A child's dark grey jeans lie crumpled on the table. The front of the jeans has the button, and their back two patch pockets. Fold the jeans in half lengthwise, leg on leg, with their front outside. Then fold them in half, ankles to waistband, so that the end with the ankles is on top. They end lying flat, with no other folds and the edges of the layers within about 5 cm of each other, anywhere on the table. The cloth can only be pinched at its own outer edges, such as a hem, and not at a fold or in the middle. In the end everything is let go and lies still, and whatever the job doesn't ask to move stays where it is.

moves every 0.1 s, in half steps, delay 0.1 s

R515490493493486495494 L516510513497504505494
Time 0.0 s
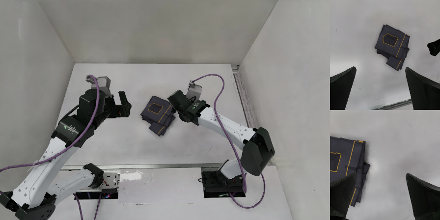C561 R533697367523567571594503467087 L459661351524548584595472488086

R530478485486474490494 L535518525491508510494
R545466476482460487489 L551526536490512512490
R556454472481454485493 L558526543490514514494
R555450466483446485489 L558514543494514513489
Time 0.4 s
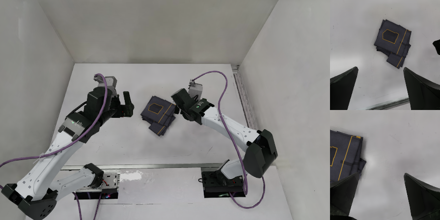C561 R539693365515571569598498481075 L465671355524560576597479486075

R552458461485442482493 L558498541502514510493
R546466458486438480489 L560484541505516507489
R544468458488438480493 L560488543505514507493
R540468459493436481492 L560498545505514507489
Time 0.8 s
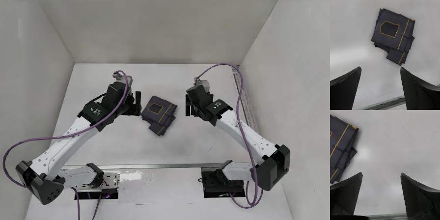C561 R546687359502574568599491507063 L473676359525566571597485480063

R538466459495436483500 L562502542505514507494
R533466458499436482500 L562504540505514507490
R530466459503436483500 L562502540505514507493
R526466459507436483500 L563504538507514507489
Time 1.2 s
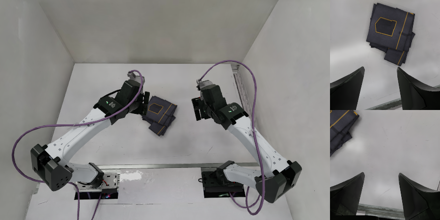C561 R552681354489574567593484532060 L481683362525572565596490474051

R524468460509438482500 L561508536505514507493
R520468460513438484500 L563510534505514507495
R516468461515438483500 L561512534505512507500
R512470462517438483500 L561514534507512507500
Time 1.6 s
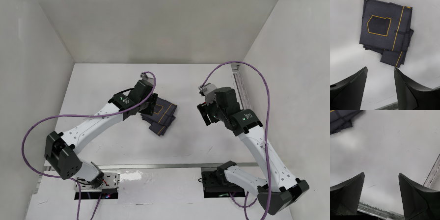C561 R557676348478570568581474553060 L489691364525576560594495467045

R508468462519440483500 L560516530507512507500
R499478472514454487500 L560518530507512507500
R495488483509468492500 L560518530507512505500
R493498493504480497500 L558520529507512505500
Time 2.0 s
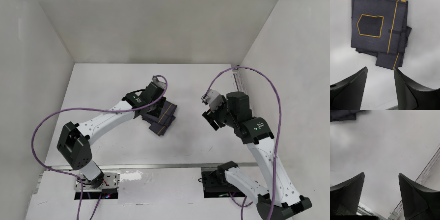C561 R558673344469567567568466565060 L497700365524580555592499461045

R494500499502488500500 L557522527507512505500
R496500501500492502500 L557526523505512507500
R494498499500494502500 L557526523507512505500
R496498501 L542510523509508503500
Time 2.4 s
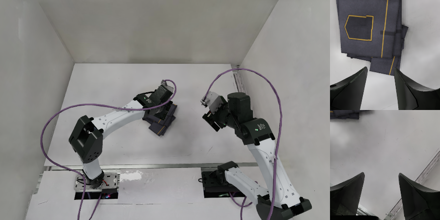C561 R558673344467567566565465567060 L502707365523583551590503456045

R496498501 L532510523510506500500
L526506524510504498500
L529508526512502498500
L522506523510502498500
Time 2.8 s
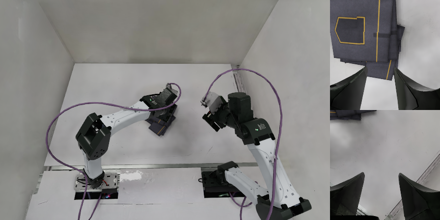C561 R557673344466567566564466568060 L505712365523583550588504453045

L517510517510502498500
L511508516510500498500
L509512515508500499500
L504518512506500501500
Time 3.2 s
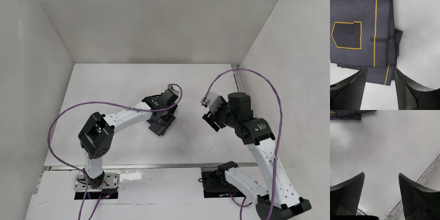C561 R558673344466567566564466568060 L507714366524582551588504453045

L504520510
L502522510
L501522508
L502516510
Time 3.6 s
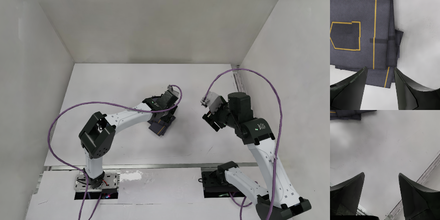C561 R558673344466568565564466568060 L507717366524582551588504453045

L502510510
L504504510
L502504510
L501504508
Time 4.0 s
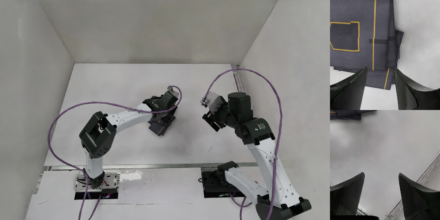C561 R558673344466568565564466568060 L507717367524582552588504453045

L501504508
L501504506
L501504504
hold
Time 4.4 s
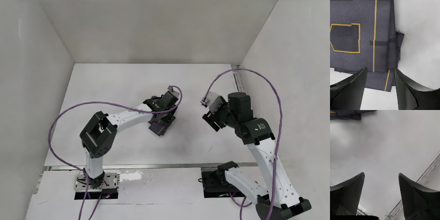C561 R558673344466568565564466568060 L507718367524581553588505453045

hold
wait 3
L502514500496502501500
L504526501494504501500
L506530501494506501500
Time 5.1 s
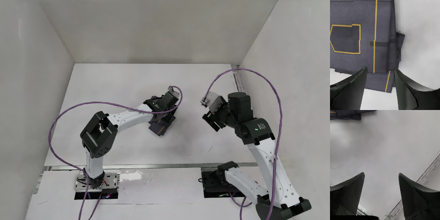C561 R558673344466568566564466568060 L507720368523582553588506452045

L508530501494506501495
L510522498496506499495
L510518500495506497500
L510512498495504497500
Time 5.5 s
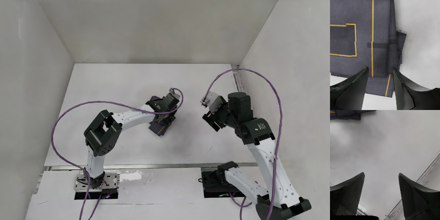C561 R558673344466568566565466568060 L508724368523583551587507451041

L508514499495504497500
L508514497
L508514497
L506516497
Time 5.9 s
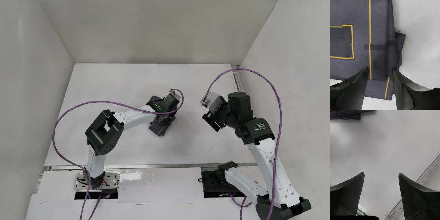C561 R558673344466568566565466568060 L508726368523583551586507450041

L504512497
L504508497
L506502497
L506500499
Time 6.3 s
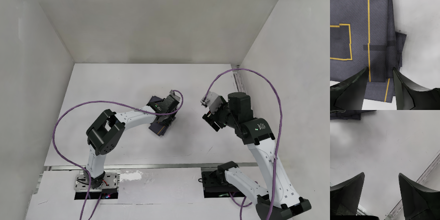C561 R558673344466568566565466568060 L508727368523583551586507450041

L506500497
L506500497
L504500497
hold
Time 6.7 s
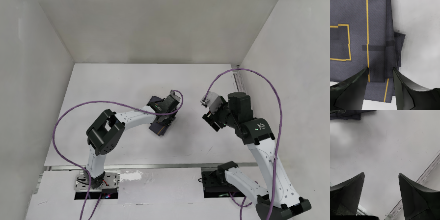C561 R558673344466568566565466568060 L509727367524583550586505449041

hold
hold
hold
hold
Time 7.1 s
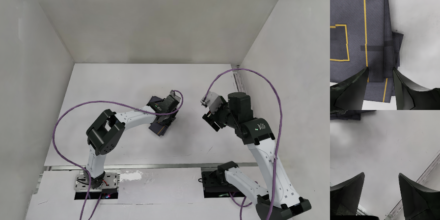C561 R558673344466567566565466568060 L509727367525584549586504449041

L498500502500498500460
L498500502500498500460
L498500502500498500473
L498500502500500500489
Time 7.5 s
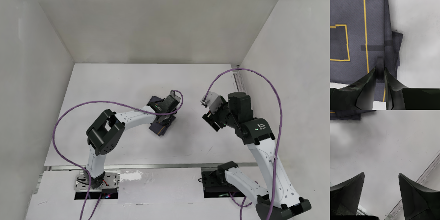C561 R558673344466567566565466568060 L509727367525584549586504449011

L498500502500500500489
L498500502500500500489
hold
hold
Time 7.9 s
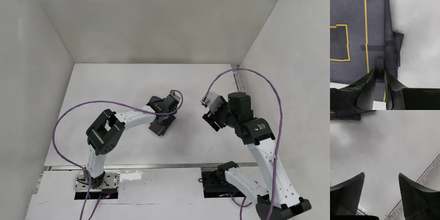C561 R558673344466567566565466568060 L509727367525584549586504449011

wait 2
L500476502500500500508
L498452502
L496430503
L497406505
L494390503
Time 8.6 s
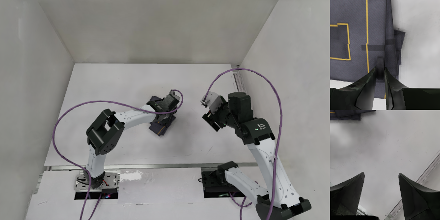C561 R558673344466567566565466568060 L508724368523585548586505449012

L492380499
L487374494506500497500
L484372490506500497500
L480376487
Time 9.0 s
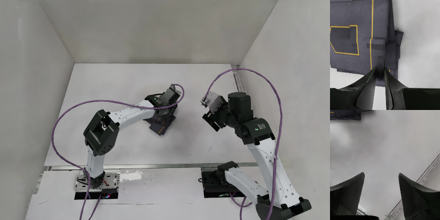C561 R558673344466567566565466568060 L508712368523585548586505449012

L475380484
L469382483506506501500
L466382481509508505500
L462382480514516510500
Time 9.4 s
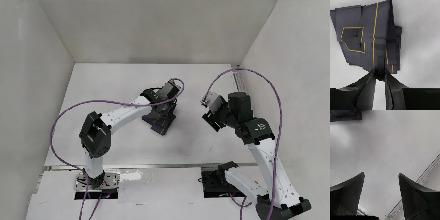C561 R558673344466567566565466568060 L505701366523585548585507447012

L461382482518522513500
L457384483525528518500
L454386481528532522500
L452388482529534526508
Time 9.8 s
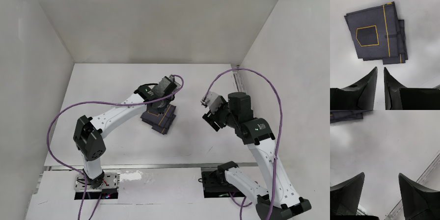C561 R558673344466567566565466568060 L499690365523583552577518438009

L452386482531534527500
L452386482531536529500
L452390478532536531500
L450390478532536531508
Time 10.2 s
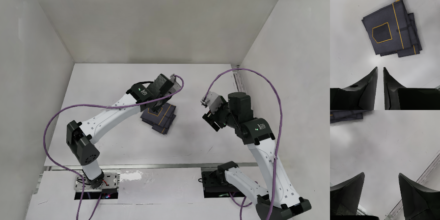C561 R558673344466567566565466568060 L495680364521580556564532430008

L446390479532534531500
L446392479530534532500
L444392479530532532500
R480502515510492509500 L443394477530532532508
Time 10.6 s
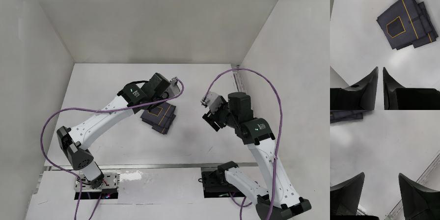C561 R558673344466567566565466568060 L488668362520576562544550425006

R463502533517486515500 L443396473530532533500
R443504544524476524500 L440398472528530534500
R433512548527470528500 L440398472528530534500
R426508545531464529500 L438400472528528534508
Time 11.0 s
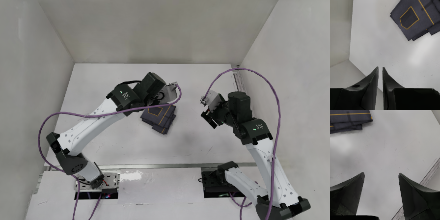C561 R552674350456557569564466569060 L482658360519572567523563426005

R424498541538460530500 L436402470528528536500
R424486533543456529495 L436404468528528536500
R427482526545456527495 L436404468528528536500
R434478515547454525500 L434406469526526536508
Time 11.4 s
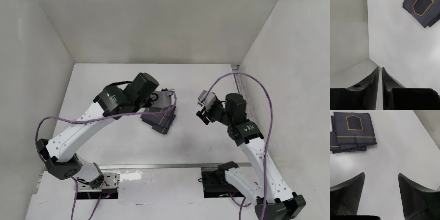C561 R544675355440541569559463572056 L477649358518568571504572430003

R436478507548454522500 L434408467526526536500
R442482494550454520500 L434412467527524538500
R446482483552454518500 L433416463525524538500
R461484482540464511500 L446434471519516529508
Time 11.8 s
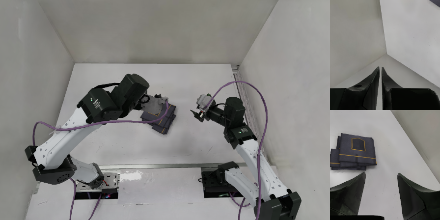C561 R536674356424519562549454574056 L469638354516563576481578440001

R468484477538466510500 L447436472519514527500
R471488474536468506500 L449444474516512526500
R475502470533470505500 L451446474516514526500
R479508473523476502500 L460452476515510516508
